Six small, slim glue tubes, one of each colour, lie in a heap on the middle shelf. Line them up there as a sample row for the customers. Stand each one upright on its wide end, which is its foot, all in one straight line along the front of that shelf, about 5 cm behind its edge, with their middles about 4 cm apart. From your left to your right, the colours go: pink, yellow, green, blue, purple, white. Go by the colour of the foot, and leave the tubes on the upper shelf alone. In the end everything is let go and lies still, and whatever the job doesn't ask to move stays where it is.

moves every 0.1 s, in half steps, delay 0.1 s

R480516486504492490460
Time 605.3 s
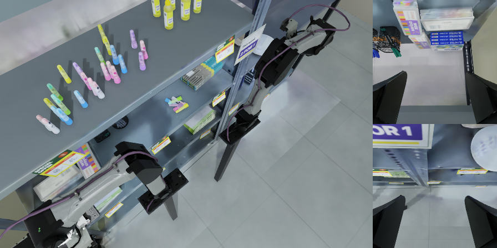C561 R596685444446554565575495566087 L402686279468588536423498436087

R461530474510486481460
R441536460510482479460
R434526459515482476478
R436522460515482476485
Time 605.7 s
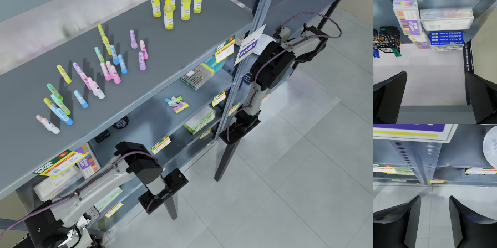C561 R589692439445556562571493570035 L402686279468588536423498436087

R459516474512488481500
R461520477511488483500
R456528474510486484500
R439536463510484484500
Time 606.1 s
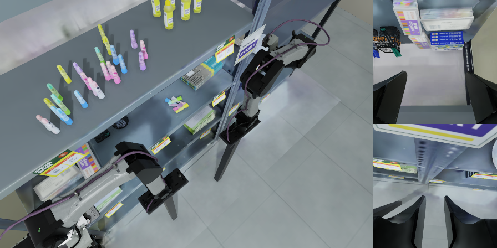C561 R581696434445557561566485574026 L402686279468588536423498436087

R457520475508488486500
R457524478508488486500
R454532478508488486500
R443544470505486486500
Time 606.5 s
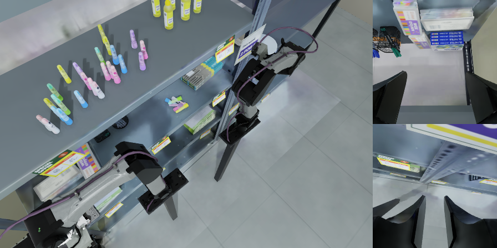C561 R572702429443558558560480578026 L402686279468588536423498436087

R439542474507484484500
R439540480507482484500
R437542484505482486500
R438540490507480487500
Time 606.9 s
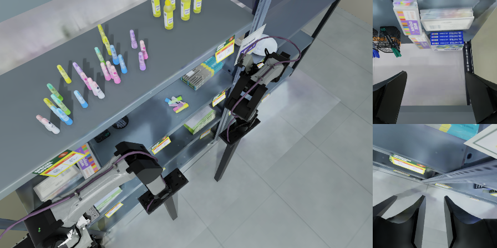C561 R560709423440561552548474584026 L402686279468588536423498436087

R436538494507478487500
R452528501507482490500
R451522505510482490500
R445520508513480490500
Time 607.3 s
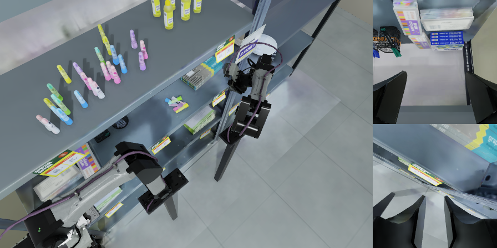C561 R547716420435564542531471591026 L402686279468588536423498436087

R461514509513486493500
R458512512514486494500
R451510514518484493500
R427516504520474494500
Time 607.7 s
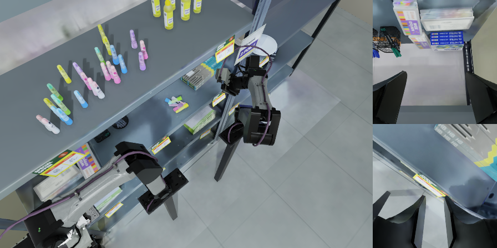C561 R538720418432565535516467593026 L402686279468588536423498436087

R425512506523476494500
R456500519520492497500
R452494521523496500500
R445494517524494501500
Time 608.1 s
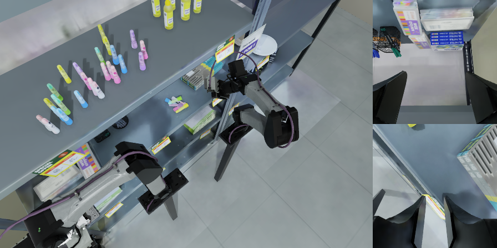C561 R526724413429566524496463593026 L402686279468588536423498436087

R449494512520492502500
R446490509521494504500
R441490507521492504500
R442494500518490504500
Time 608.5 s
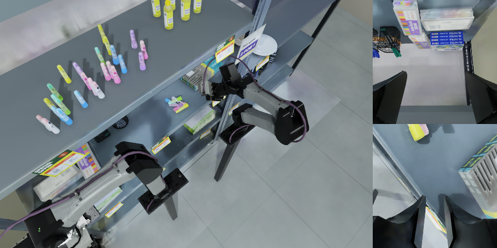C561 R518726411428566520485458589026 L402686279468588536423498436087

R442492497518492504500
R442486500517494505500
R436482494517490505500
R452480507516496507500
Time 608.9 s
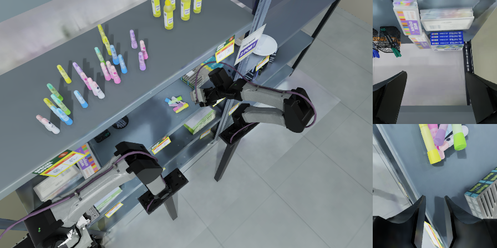C561 R510729404428568512472456585026 L402686279468588536423498436087

R454468516516500510500
R454458522514502511500
R451452522513500512500
R447444524514500514500
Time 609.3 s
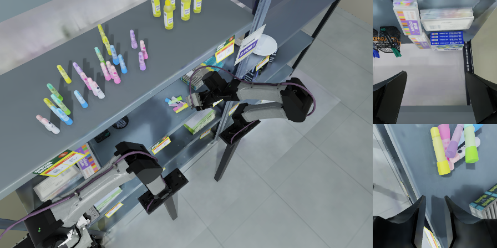C561 R506731402431572509466456583026 L402686279468588536423498436087

R450444524513500515500
R455448521513502515500
R457446522513502515500
R455448521513500515500
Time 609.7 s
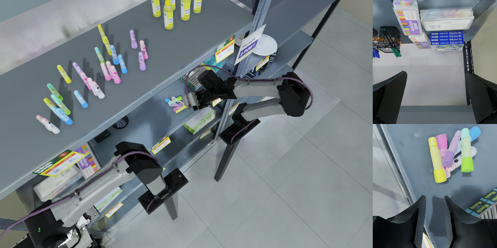C561 R503730402432573508463456582026 L402686279468588536423498436087

R457450522512502514500
R462454522512502514500
R468454522510504515500
R471456522510504515500
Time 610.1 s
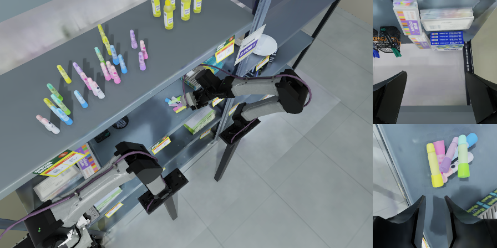C561 R501729401432573507461456581026 L402686279468588536423498436087

R471456522510504515500
R471456522510504515500
R472456520510504515500
R475464517509504514500
R485476510507502510500
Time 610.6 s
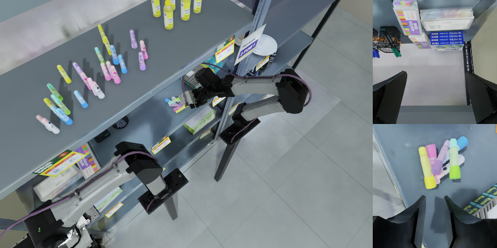C561 R498726403430571509463453580026 L402686279468588536423498436087

R492488506503502506500
R497492503
R499494501
R499496501
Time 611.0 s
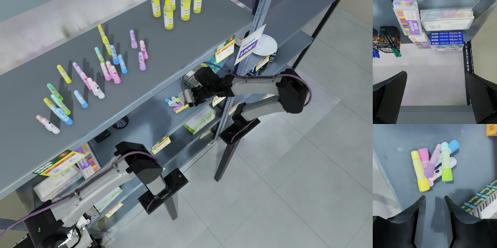C561 R497724404428568511465450580026 L402686279468588536423498436087

hold
hold
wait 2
R472496506
R446492512497498500500
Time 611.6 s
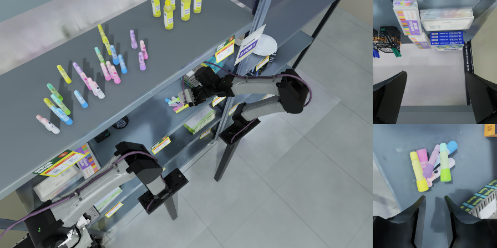C561 R497723404427568511466450580026 L402686279468588536423498436087

R445492514
R448504514494498497500
R458514509494498494500
R456518508493498493500
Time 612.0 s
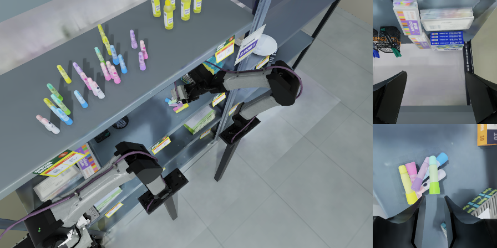C561 R488722407428568510465451580026 L402686279468588536423498436087

R462520505493498493500
R475516500496498496500
R483520500494498494500
R492524500496498493500
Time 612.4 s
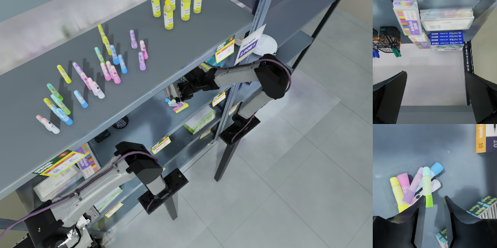C561 R482723409429570508464454581026 L402686279468588536423498436087

R493528502494498492500
R496530501494498492500
R493530502494498492500
R493528502493496493500
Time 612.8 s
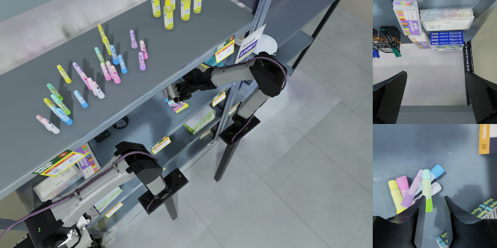C561 R481725409431572507463456581026 L402686279468588536423498436087

R496524499494496494500
R499520496496496496500
R501516496496496496500
R501516496496496496500
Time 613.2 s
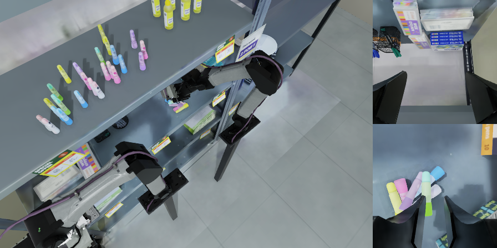C561 R480727410432573507462457582026 L402686279468588536423498436087

R501518496496496496500
R503518494496496496500
R503516494496496496500
R503508497
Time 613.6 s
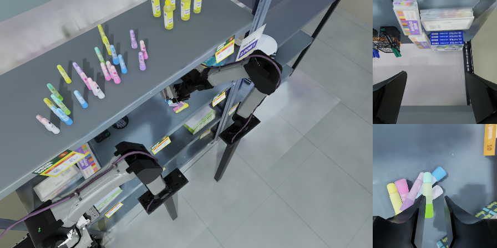C561 R480728410433574506461458582026 L402686279468588536423498436087

R503506497
R503504500
R501502499
hold
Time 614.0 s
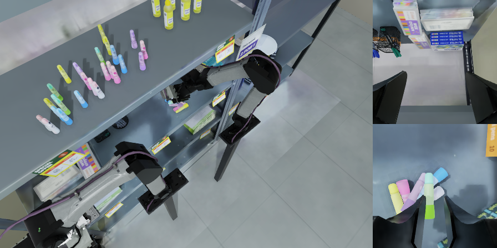C561 R480729409433574505460459582026 L402686279468588536423498436087

hold
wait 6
R504502499506496503500
R508502497513492504500
R508508500513494504500
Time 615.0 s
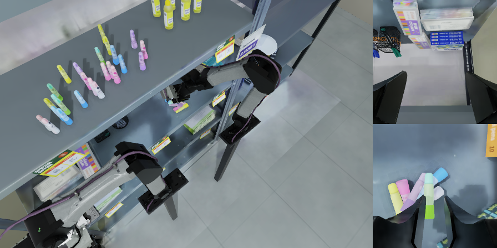C561 R480729409433574504459458581026 L402686279468588536423498436087

R508514500510496504500
R506510503509498506500
R503510506506500506500
R504514504504500504500
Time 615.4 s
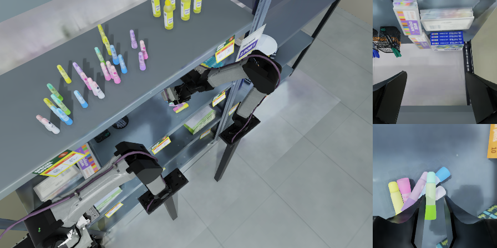C561 R480730409432573505457456579026 L402686279468588536423498436087

R506516506
R507520504
R509524503
R510524501
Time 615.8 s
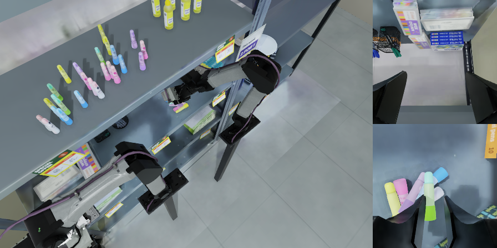C561 R480731410431573506458454578026 L402686279468588536423498436087

R510522501
R508518500
R507514498
R507514496
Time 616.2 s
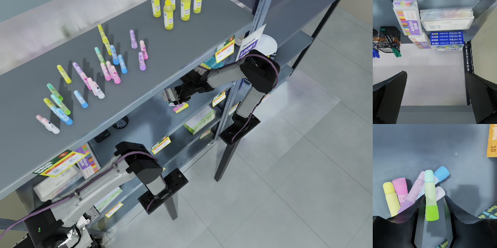C561 R480732411431573506458454578026 L402686279468588536423498436087

R508514497
R510514496
R508512497500500500474
R503504500501500501474
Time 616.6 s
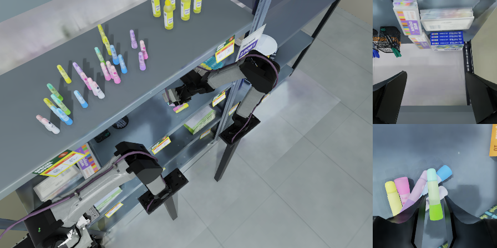C561 R481733411431573506458454578021 L402686279468588536423498436087

R501502499500500500484
R501502499500502500484
R501502499500502500484
R501498499
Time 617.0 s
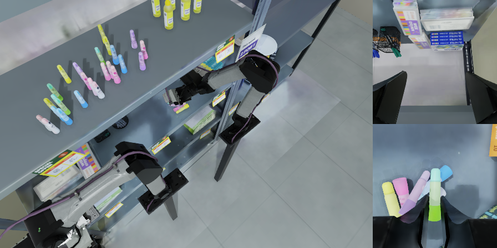C561 R481734411431572506458453578016 L402686279468588536423498436087

R501494496
R501486493
R501476493
R501464490
R500454489
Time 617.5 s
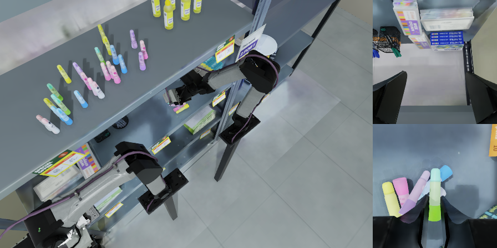C561 R481733410431572506458453578016 L402686279468588536423498436087

R497456492
R494462497
R499474501
R497476503
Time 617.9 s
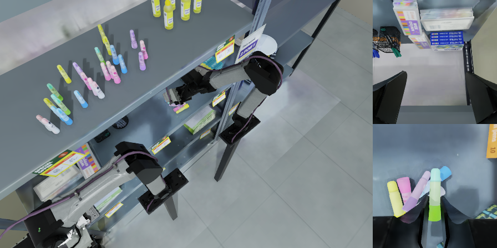C561 R481731409431572505458454578016 L402686279468588536423498436087

R494474503
R494474503
R494476503
R497486503
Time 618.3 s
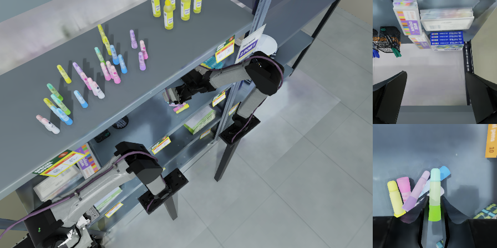C561 R481729409431572506458454578016 L402686279468588536423498436087

R501496501
hold
hold
hold
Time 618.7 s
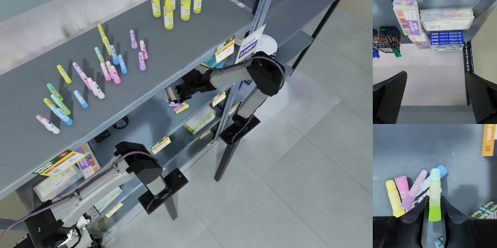C561 R481728409431572507459453579016 L402686279468588536423498436087

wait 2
R487496479486498503490
R474494458472496506490
R465496438462494508490
R460504426455490506490
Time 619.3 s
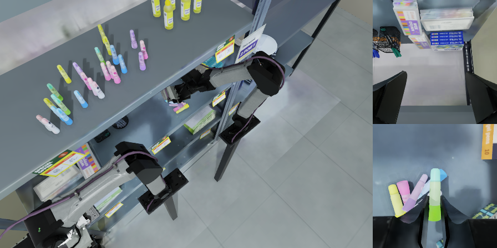C561 R479726407430571504461456581016 L402686279468588536423498436087

R465518419451488502490
R466522417449488501490
R466522417449488501490
R463518417449488504490
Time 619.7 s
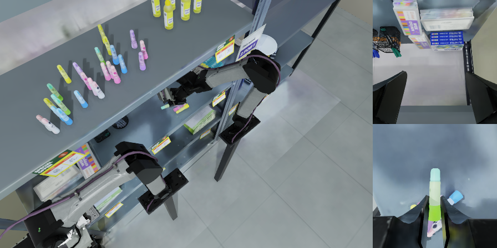C561 R474727396429569487458473587016 L402686279468588536423498436087

R459518424453488505490
R459516433459488508490
R465508450469490509490
R474512464478492509490
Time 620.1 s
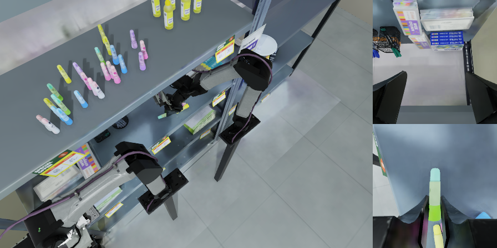C561 R471731386431566471455491589016 L402686279468588536423498436087

R480516475485492507490
R484526479487492504490
R491530480490492502490
R494524483492494503490
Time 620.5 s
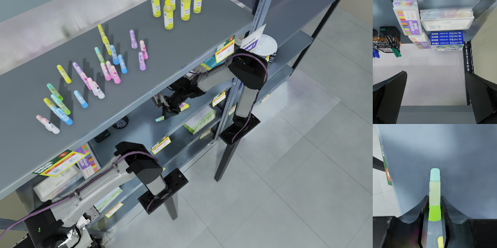C561 R468733384430564467454496589016 L402686279468588536423498436087

R497522483492494503490
R501526484493494502490
R505534486493494499490
R510540484491494497490
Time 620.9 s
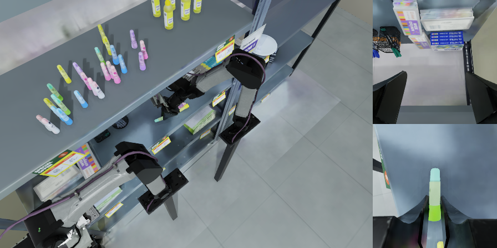C561 R467733384429563467454496589016 L402686279468588536423498436087

R510536484491494497490
R511532483493494499490
R512526484493494499490
R512526484493494499490
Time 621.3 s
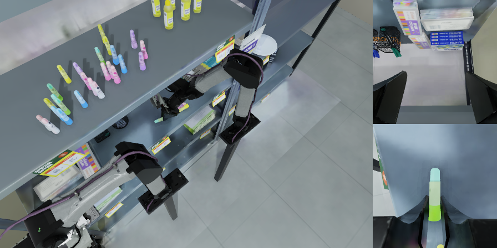C561 R466735384430563467454496589016 L402686279468588536423498436087

R512526484493494499490
R512526484493494499490
R511522486494494497490
R506510491
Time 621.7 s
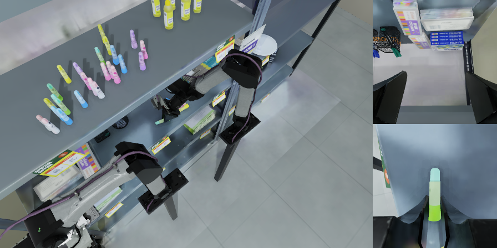C561 R468737382430562464453498588016 L402686279468588536423498436087

R503506494
R504506499
R504506499
R506506500
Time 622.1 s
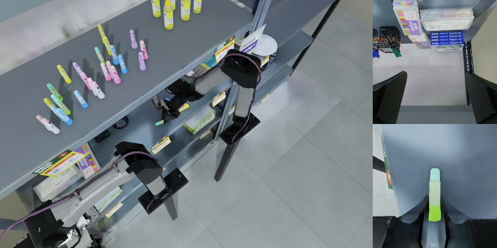C561 R467737382430561463452499588016 L402686279468588536423498436087

R506506500
R506506500
R504506501
R506506500
R504504501
R504506501
R504506501500500497514 L497502511497512511460
R504504499500500497510 L492504523496524521460
R515486495497502492508 L494508538495534528477
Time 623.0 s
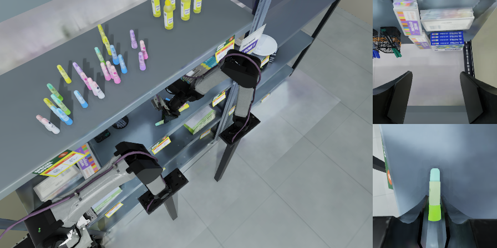C561 R468738381431562462451499587022 L402687279468588536422498437059

R524462495496502487500 L494502547494540535500
R534440516497512492500 L497498552494540538500
R540422536499520499500 L497494550495538540500
R532418548502522507500 L496494541496532535500
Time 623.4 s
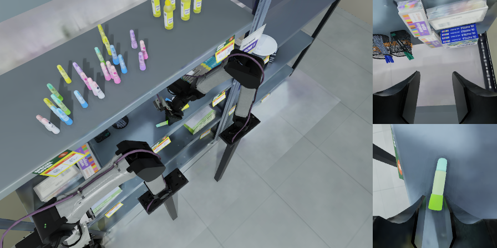C561 R473737381435566461452504588026 L403690285466585541414489451047

R543438556500528506500 L494494538496530533500
R562464554499530499500 L495496540496530533500
R572478552497532497500 L496496541496530533500
R570476554497536500500 L499498541498530534500
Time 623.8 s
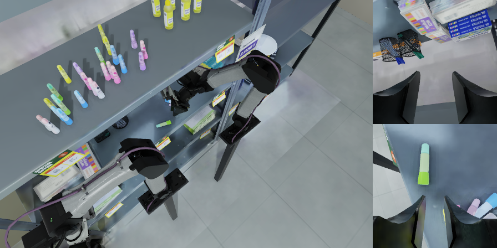C561 R480729389429564471464503593026 L403692291463582544409479464047

R569476555499536501500 L499496541498530534500
R565478551499534501500 L499496541499530533500
R566480550499536501500 L498496542498532534500
R570482548499538501500 L501498545498532537500
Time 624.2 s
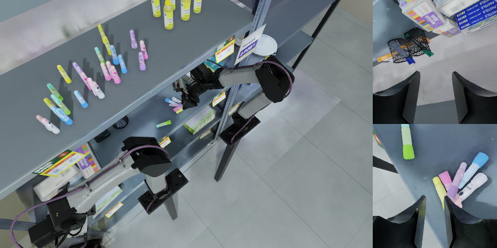C561 R492727398425564484481503598026 L404694296462578549408470476047

R560484541500534503500 L501498540498528534500
R563486541500536503500 L502496541499530535500
R567488543500538503500 L501498542498532537500
R557488536500532503500 L502496538499528533500
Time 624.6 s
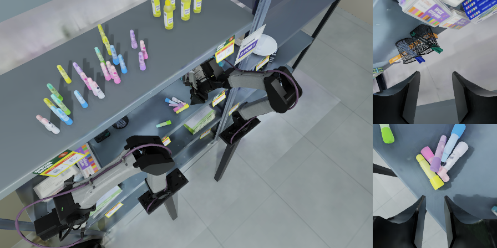C561 R502727405424564498500503600026 L406697302460575553409460489047

R557486536503534503500 L504498540499530535500
R563488536503536503500 L504498542499532538500
R553488529503530503500 L503496537501528534500
R556486532504534504500 L505496541499530535500
